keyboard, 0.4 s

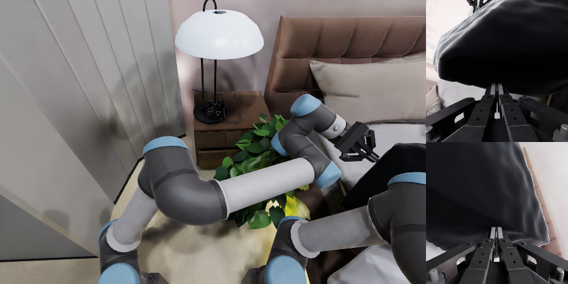R 782 509 190, -8 27 96, 39 -88 28, 1. L 509 507 405, 83 46 -33, -56 73 -40, 1. Camera 1187, 0 73 68, 100 0 0

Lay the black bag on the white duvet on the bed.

R> d13 f2 s20 e1 x1 L> d18 f3 s14 e1 x1
